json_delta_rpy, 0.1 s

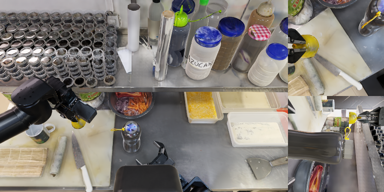R 341 5 107, 70 71 -1, 71 -70 5, 107. L 414 277 276, 5 0 -100, -84 55 -4, 10. Camera -3 4 1053, 56 0 -83, 0 -100 0

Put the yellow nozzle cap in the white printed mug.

{"left": {"position": {"x": 2.1, "y": 24.6, "z": -6.7}, "rotation": {"roll": 0.3, "pitch": -0.1, "yaw": -0.9}, "grip": 0.00}}
